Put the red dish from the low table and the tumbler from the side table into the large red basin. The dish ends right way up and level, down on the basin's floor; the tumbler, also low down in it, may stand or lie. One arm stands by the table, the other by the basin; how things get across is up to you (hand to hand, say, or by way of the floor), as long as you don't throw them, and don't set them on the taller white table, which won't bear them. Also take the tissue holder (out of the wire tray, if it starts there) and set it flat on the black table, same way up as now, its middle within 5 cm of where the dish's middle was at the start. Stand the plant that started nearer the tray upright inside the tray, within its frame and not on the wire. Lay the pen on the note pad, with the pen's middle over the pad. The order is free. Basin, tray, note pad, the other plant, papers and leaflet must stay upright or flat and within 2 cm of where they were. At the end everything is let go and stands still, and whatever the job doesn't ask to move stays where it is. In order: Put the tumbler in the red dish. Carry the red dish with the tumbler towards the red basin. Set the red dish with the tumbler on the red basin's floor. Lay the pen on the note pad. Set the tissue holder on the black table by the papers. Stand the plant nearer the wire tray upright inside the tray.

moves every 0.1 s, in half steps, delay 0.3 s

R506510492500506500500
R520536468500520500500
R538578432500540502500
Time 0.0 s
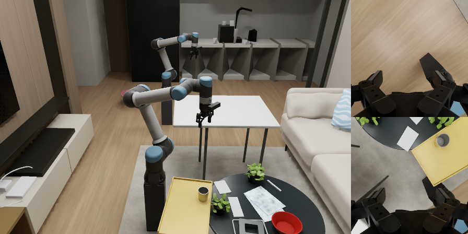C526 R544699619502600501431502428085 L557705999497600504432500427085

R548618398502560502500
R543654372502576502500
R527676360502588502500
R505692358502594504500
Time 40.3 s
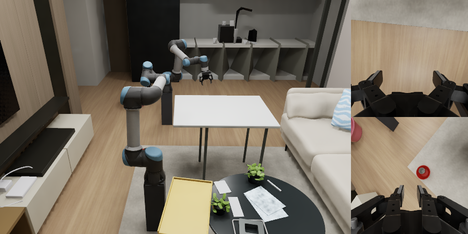C526 R440706795493587549561542433024 L585749936517598499402517495085

L341662289496548490500
L357644319498542492500
L335650345496542492500
L293674347496548488500
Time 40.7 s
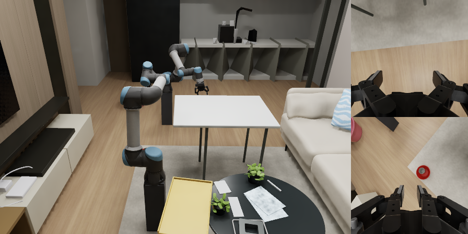C526 R440706795493587549561542433024 L563777891523597490406524525085

L315654371496542490500
L308652401496540490500
L274672415494544492500
L302652431496538492500
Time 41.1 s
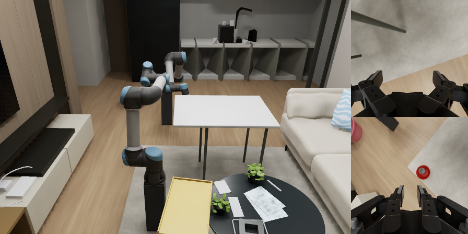C526 R440706795493587549561542433024 L528807864525595481419531550085

L308646463494536492500
L284662483492542492500
L312640489494536494500
L330628511494534494500
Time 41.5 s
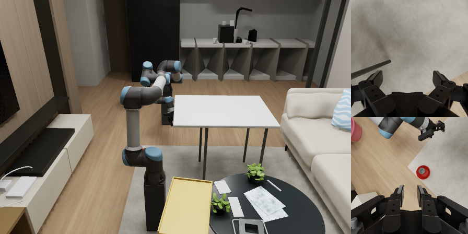C526 R440706795493587549561542433024 L497831852524593473433536564085

L320638529494536494500
L342620527494532494500
L364608539496528496500
L366610553494528494500
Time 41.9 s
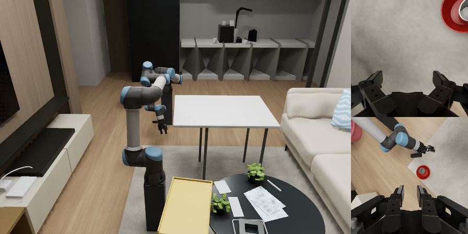C526 R440706795493587549561542433024 L458860853520591463453542578085

L334638577492536494500
L368612573492530494500
L400590564494524496500
L432566550496518498500
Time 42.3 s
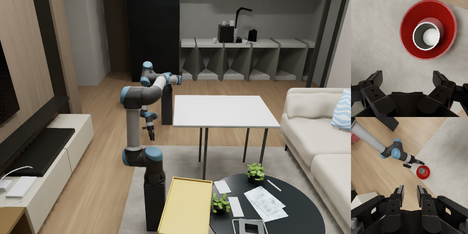C526 R440706795493587549561542433024 L429884864514588455472547584085

L460540532498510498500
L484518514
L496508504
L500504502
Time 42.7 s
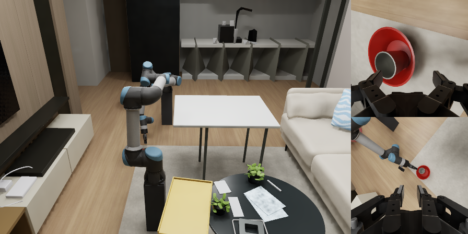C526 R440706795493587549561542433024 L417894872510587452481549585085

L500504502
L500504502
hold
hold
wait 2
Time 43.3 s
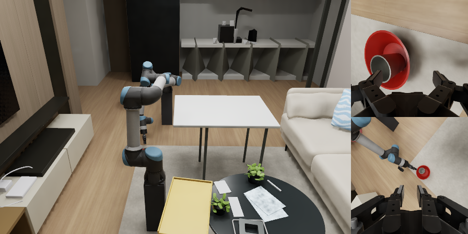C526 R440706795493587549561542433024 L417895872511587452482549585085

L492504492500488500460
L486510484500474500460
L484510484500472502460
L486510484500472500460
L484510484500470500474
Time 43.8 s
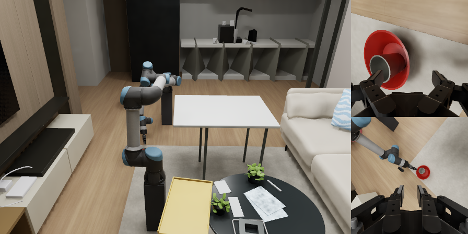C526 R440706795493587549561542433024 L415895871514587453476549583067

L484510484500472500485
L484510486500472500500
L484512484500470500500
L486510486500472500500
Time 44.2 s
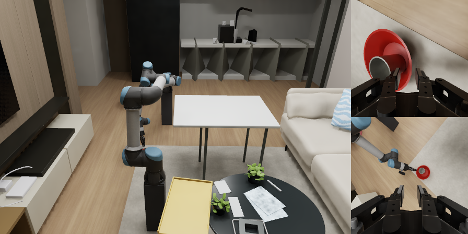C526 R440706795493587549561542433024 L412897868523587456460550577026

L486512486500472500500
L484512486502468500500
L484510486500472500500
L484510486500472500500
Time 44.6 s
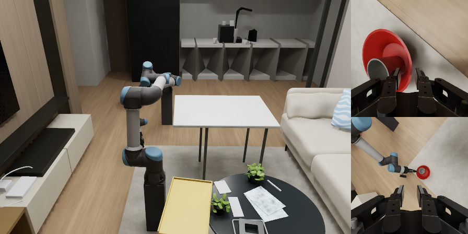C526 R440706795493587549561542433024 L410899865530587460448549570026

L484512484500470500500
L484512484500470500500
L496516490500484500500
L506520494
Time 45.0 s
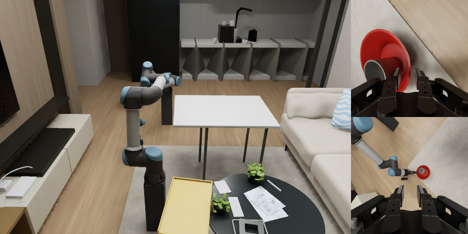C526 R440706795493587549561542433024 L406901862537587467435549558026

L512522494
L510520494
L510518494
L510516494
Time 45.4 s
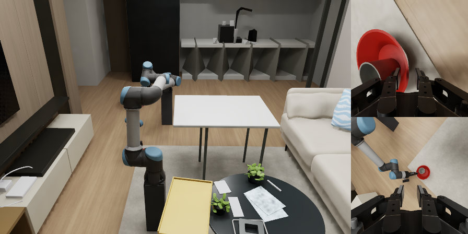C526 R440706795493587549561542433024 L406904860539587470431549553026

L510516494
L506512496
L506508498
L506506498
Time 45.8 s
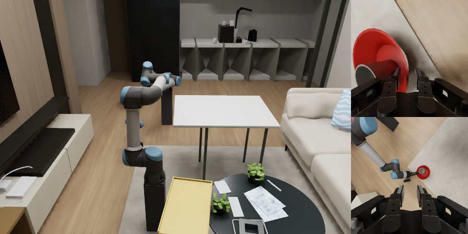C526 R440706795493587549561542433024 L408907859539587470431549553026

L506506498
L504506500
L504502500
hold
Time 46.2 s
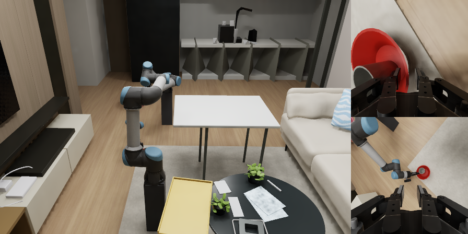C526 R440706795493587549561542433024 L408908859539587470431549553026

L502500500500500500474
L502500500500500500474
L502500500500500500477
L500500500500500500491
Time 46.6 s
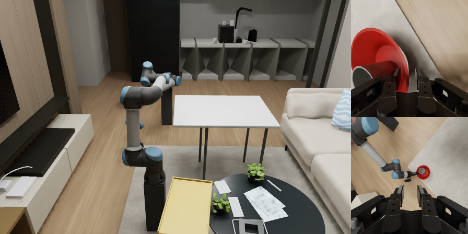C526 R440706795493587549561542433024 L408908859539587470431549553024

L500496500500500500492
L500496500500500500492
L500494502
L498496498
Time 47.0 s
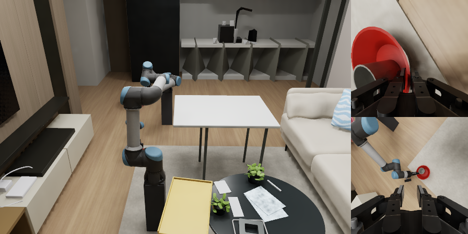C526 R440706795493587549561542433024 L409908859539587469431550553008

L498484498
L498470498
L498460498
L496468496
L494480494
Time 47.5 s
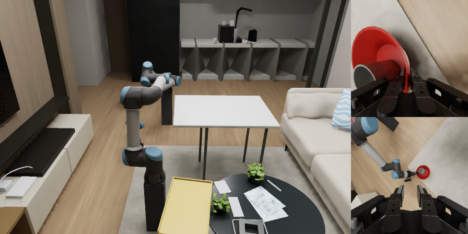C526 R440706795493587549561542433024 L409907860540587470432550553008

L494488494
L494488494
L496490496
L496490494
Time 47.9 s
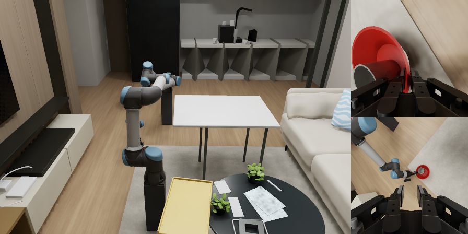C526 R440706795493587549561542433024 L409904860540587470432550553008

L496492496
L496494498
L498496498
hold
hold
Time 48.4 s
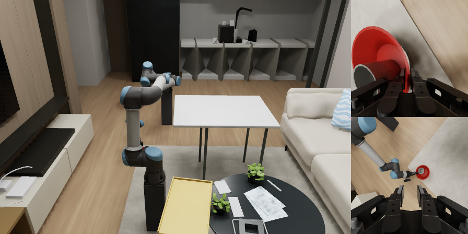C526 R440706795493587549561542433024 L409903859539587470431550553008

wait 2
L506496500
L526486500500496500492
L556472498500492500492
L590456498500486500492
L618442504500482500492
L642428511500478500492
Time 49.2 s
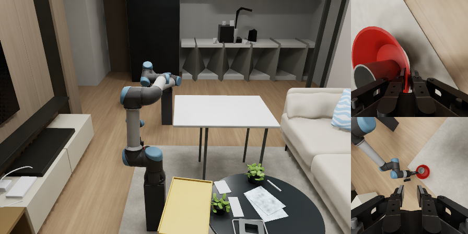C526 R440706795493587549561542433024 L415899859540587471430550551008

L664418523500476500492
L682408539498474500492
L694402557498472500492
L702396577498470500492
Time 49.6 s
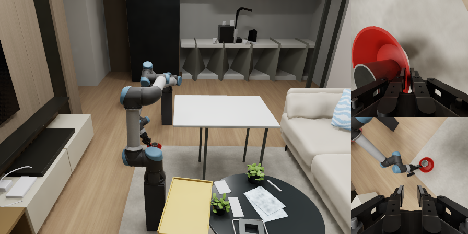C526 R440706795493587549561542433024 L437888861544587476424550543008

L704394597500468500492
L703394619498468500492
L695396639498468500492
L683400653498468500492
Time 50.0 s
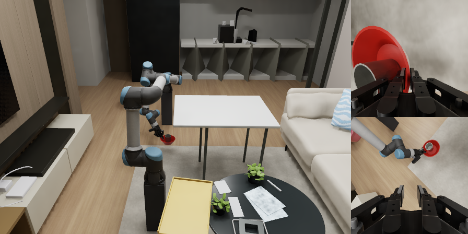C526 R440706795493587549561542433024 L479867877548587486417550526008

L665406663500470500492
L647414665500472500492
L627424665500474500492
L605434656498476500492
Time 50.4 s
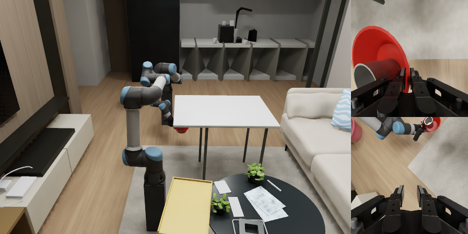C526 R440706795493587549561542433024 L508851902550587494414550511008

L583444642498480500492
L563456620498484500492
L544468590500486500492
L526482556500492500492
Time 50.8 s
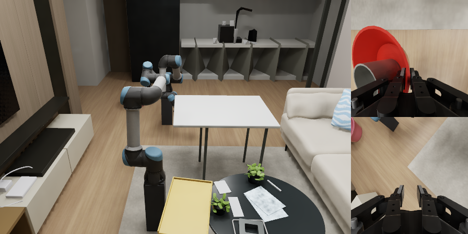C526 R440706795493587549561542433024 L530837934550587501413550496008

L512494524
L504500508
hold
hold
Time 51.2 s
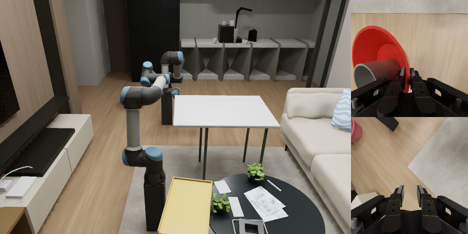C526 R440706795493587549561542433024 L535834943550587503414550492008

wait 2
L504502504500498498492
L516502512500494498492
L534502524500490500492
L552502538502484500492
L568502552502480500492
L584500566502474500492
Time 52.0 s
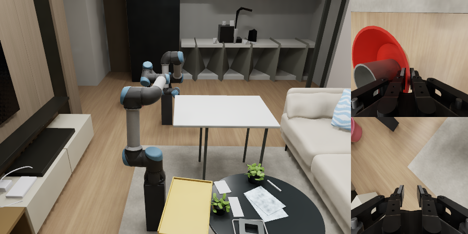C526 R440706795493587549561542433024 L537834945550586505414550489008

L596498582500470500492
L604498598500466500492
L608498614500464500492
L613496632500460500492
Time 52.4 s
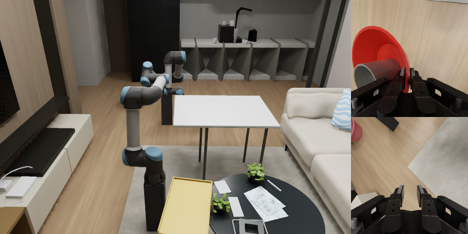C526 R440706795493587549561542433024 L552834956548586513417550477008

L609496650500456500492
L603496670500452500492
L595496688500448500492
L583496704500446500492
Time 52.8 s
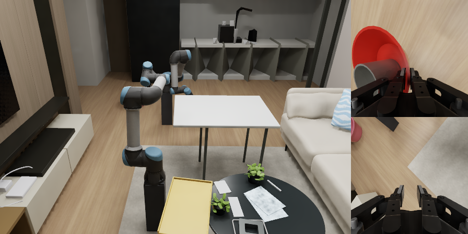C526 R440706795493587549561542433024 L572834979544586525425550457008

L567496718500444500492
L547496730500444500492
L527496738500442500492
L503496744500442500492
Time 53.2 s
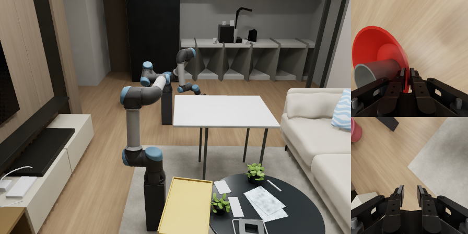C526 R440706795493587549561542433024 L588833999533586538444550434008

L481496746500440500492
L457496744500440500492
L433496740502440500492
L411496730502440500492
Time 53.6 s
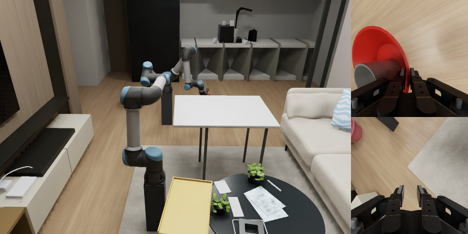C526 R440706795493587549561542433024 L590833999516586548472550418008

L389496718500440500492
L371496703500440500492
L355496687500442500492
L343496669500444500492
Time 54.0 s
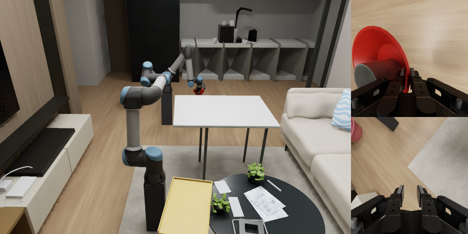C526 R440706795493587549561542433024 L572832999494586550509551414008

L333496649500446500492
L329496627500448500492
L326496609500450500492
L328496591500454500492
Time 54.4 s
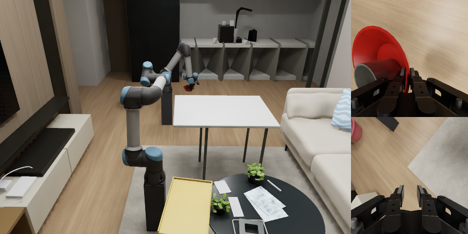C526 R440706795493587549561542433024 L547832999479586546536551421008

L334498571500456500492
L342498555500460500492
L354496541500462500492
L368496529500468500492
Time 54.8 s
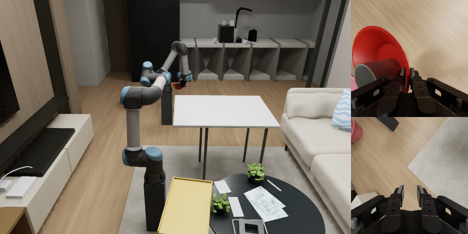C526 R440706795493587549561542433024 L515831999466586537558551436008

L386498518500472500492
L402498512500476500492
L422498506500480500492
L444498504500486500492
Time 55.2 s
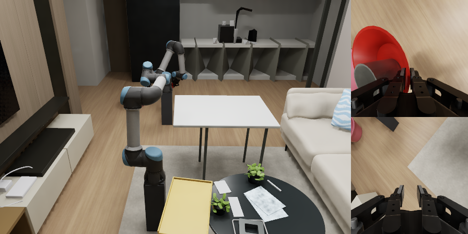C526 R440706795493587549561542433024 L490831999458586529570551450008

L468500502500492500492
L486500502
hold
hold
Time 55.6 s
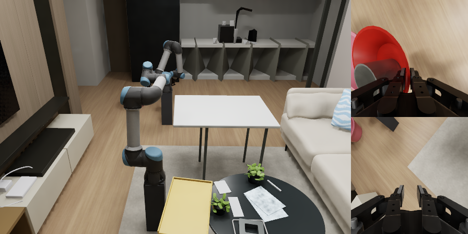C526 R440706795493587549561542433024 L478831999456586524575551457008

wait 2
L496500508502498500492
L482504530500492500492
L460510564500484500492
L428516596498476500492
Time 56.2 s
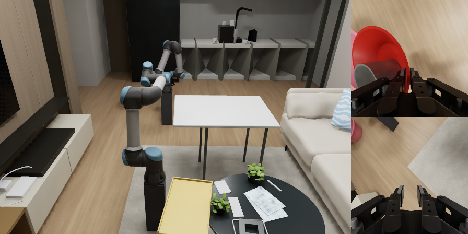C526 R440706795493587549561542433024 L478831999456586524575551458008

L394518618500470500492
L357516631498466502492
L319516635498462502492
L283512625498460500492
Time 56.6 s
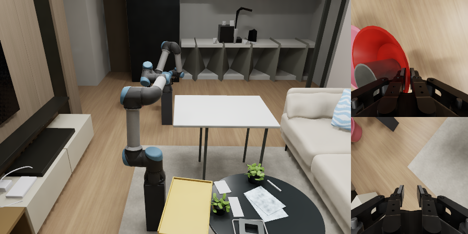C526 R440706795493587549561542433024 L466832999453586518580551468008

L252510605500458500492
L236504579498460500492
L234502549498462500492
L248498521498466500492
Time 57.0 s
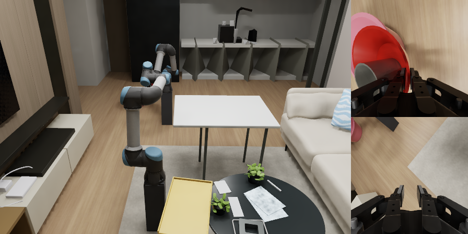C526 R440706795493587549561542433024 L423834999450586504586551492008

L280500501498472500492
L330500489498478500492
L394502488498488500492
L456504492
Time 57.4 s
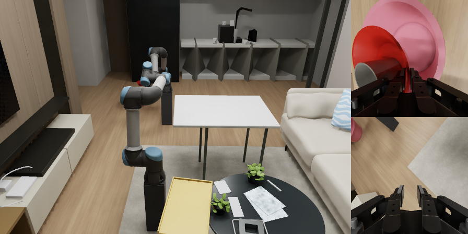C526 R440706795493587549561542433024 L382833999450586494586551509008

L490506496
L500506496
L500506498
L502506498
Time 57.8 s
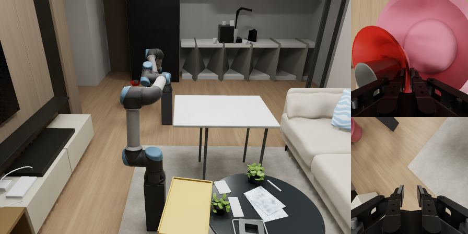C526 R440706795493587549561542433024 L369832999450586491585551513008

L502506498
L500504498
hold
hold
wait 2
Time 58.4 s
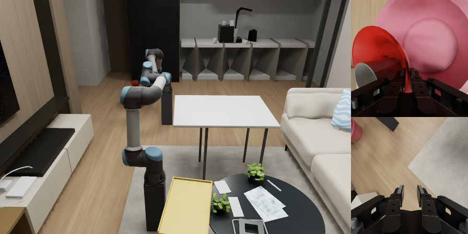C526 R440706795493587549561542433024 L369833999450586491585551513008

L496518504
L482562514500496500492
L464622522500492500492
L450678522500488500492
L444714508500488500492
L446730492500486500492
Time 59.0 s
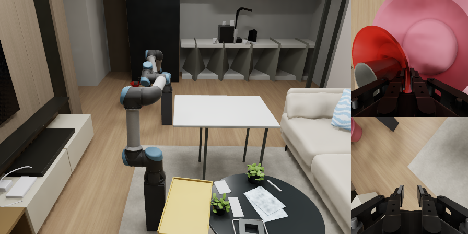C526 R440706795493587549561542433024 L366843999450586489585551515008

L454718474500488500492
L466682468500490502492
L478620472500494502492
L490552486
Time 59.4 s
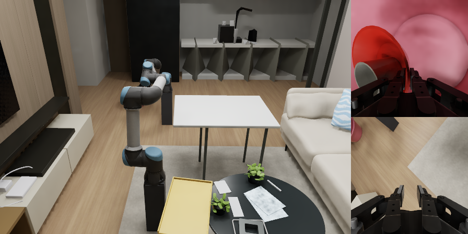C526 R440706795493587549561542433024 L357883999451586485583551521008

L496510496
hold
L498496502
L498498502
